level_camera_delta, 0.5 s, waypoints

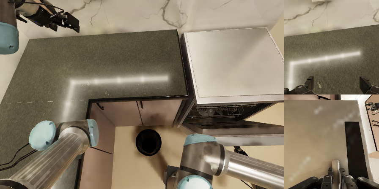R 503 990 122, -44 -33 84, 1 -93 -37, 16. L -316 382 481, 6 89 46, 99 1 -15, 88. Camera 1662, -6 89 44, 100 7 0

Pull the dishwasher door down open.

R501522463509501500484
